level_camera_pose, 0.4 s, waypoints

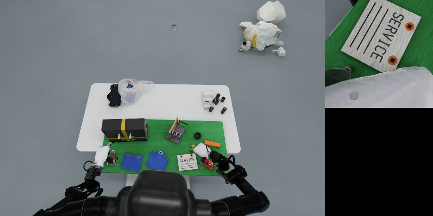R 242 1240 279, -41 87 -28, -55 0 83, 86, tips -57 92 190, -57 193 200, -63 120 151, -83 124 141, -103 129 132. L -289 1123 291, 67 64 38, -24 -29 93, 91, tips 33 88 185, 33 209 191, 43 126 146, 64 131 139, 85 135 132. Camera 1286, 1 88 47, 100 -1 0
R560810320459587472445500583086t500500500i500500500m500500500r500500500l500500500 L428781323567564538476471593091t500500500i500500500m500500500r500500500l500500500

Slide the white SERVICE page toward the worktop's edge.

R560812319459587472444501583083
